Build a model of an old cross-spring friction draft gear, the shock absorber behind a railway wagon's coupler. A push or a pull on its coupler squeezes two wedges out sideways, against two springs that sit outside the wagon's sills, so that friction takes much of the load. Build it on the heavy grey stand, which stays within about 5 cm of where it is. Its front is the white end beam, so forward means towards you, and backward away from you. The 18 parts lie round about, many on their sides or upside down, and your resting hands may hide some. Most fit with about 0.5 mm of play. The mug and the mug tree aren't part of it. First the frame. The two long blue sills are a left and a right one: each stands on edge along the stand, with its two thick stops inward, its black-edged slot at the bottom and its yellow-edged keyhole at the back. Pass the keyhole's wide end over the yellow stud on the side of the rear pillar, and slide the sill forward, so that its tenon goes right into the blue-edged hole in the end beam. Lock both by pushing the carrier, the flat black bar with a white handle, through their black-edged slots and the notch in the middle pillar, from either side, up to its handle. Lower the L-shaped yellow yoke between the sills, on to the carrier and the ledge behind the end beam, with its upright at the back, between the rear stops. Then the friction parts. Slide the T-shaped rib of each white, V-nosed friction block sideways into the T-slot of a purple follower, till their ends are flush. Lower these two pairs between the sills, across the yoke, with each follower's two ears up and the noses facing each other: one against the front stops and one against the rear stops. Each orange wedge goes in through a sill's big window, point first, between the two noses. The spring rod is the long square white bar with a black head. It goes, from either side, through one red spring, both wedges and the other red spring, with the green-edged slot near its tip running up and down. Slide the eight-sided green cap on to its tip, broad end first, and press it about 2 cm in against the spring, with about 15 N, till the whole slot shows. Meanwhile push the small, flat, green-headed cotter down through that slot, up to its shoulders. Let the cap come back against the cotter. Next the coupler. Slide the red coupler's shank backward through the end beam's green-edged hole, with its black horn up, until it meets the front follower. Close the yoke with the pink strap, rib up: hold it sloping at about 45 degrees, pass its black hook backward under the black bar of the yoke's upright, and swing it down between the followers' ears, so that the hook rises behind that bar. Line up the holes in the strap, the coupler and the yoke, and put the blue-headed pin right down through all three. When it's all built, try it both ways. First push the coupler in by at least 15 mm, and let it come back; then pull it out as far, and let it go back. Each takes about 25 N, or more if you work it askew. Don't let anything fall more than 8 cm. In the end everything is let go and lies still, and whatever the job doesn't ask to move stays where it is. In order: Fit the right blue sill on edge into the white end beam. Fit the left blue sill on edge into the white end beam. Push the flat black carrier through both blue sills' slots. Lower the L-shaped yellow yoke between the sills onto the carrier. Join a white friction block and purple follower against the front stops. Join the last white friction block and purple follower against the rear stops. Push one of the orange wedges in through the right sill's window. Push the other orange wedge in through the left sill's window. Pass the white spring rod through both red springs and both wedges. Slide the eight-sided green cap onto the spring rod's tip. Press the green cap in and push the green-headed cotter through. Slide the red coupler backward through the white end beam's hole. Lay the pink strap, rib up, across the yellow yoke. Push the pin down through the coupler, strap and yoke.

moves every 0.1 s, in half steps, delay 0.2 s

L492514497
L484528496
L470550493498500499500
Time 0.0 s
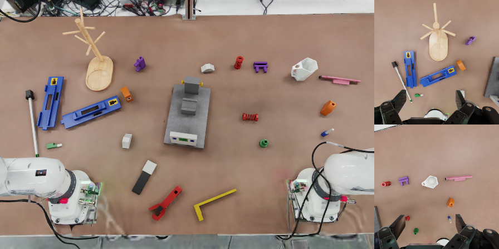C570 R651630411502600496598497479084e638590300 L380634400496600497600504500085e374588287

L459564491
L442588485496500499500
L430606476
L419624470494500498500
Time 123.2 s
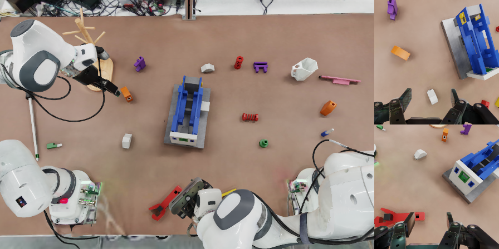C570 R498708266470580552573485566056e614591261 L425693357535594500583469454070e341594262

R530556377537534537500
R539566387537530537500
R550580399534528536500
R557586408530526534500
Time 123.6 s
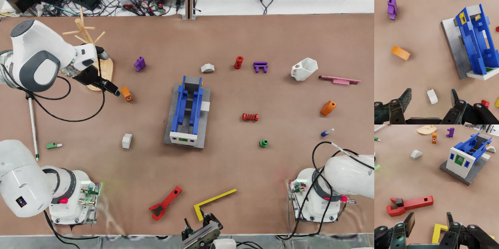C570 R506718241470568567586489549056e617603232 L425693357535594500583469454070e341594262

R550582422525522530500
R543574435522518527500e533614399
R522560463518512521500e524596424
R506546489515510518500
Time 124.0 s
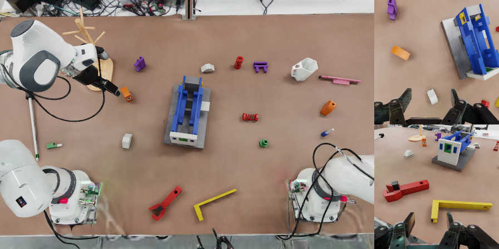C570 R516732228470558576591494540056e621616215 L425693357535594500583469454070e341594262

R491528514512508515500
R482514525509506512500
R482502521505504510500
R483496511501504509500
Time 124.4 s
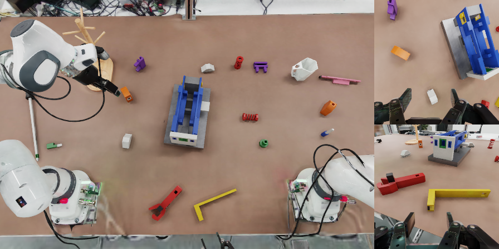C570 R520742226470552580593497537056e623627207 L425693357535594500583469454070e341594262

R483494505501502509500
R487492501502502507500
R487492501502502507500
R487492501502502507500
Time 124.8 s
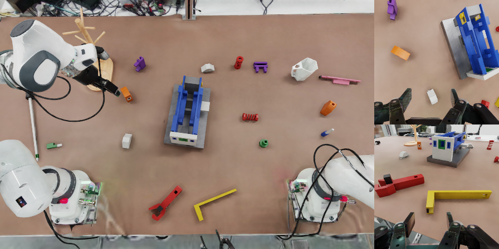C570 R519742228470551581593497536056e623628206 L425693357535594500583469454070e341594262

R487492501502502507500
R489492502
R491494501
R493496502
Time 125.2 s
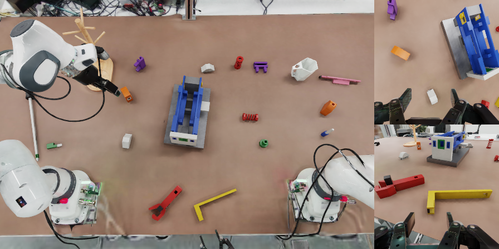C570 R518742227470551580594500535056e623628206 L425693357535594500583469454070e341594262

R497496501
R499496502
R501496503
R501496503
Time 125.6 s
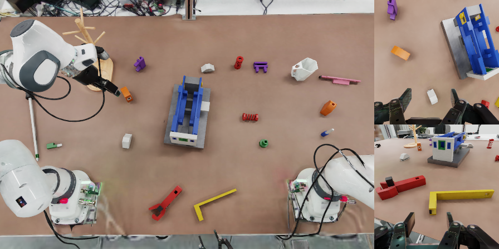C570 R517742227470551581594500535056e623629206 L425693357535594500583469454070e341594262

R502494501
R502496501
R500496500
hold
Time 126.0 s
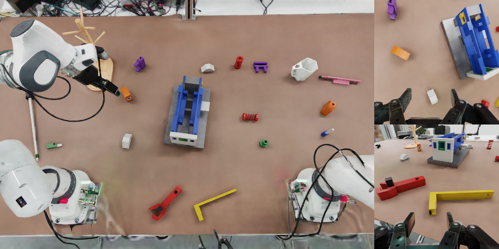C570 R517742228470550581594500535056e623629205 L425693357535594500583469454070e341594262

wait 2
R495516513
R488534527499498497500
R481550540
R476566549500496496500
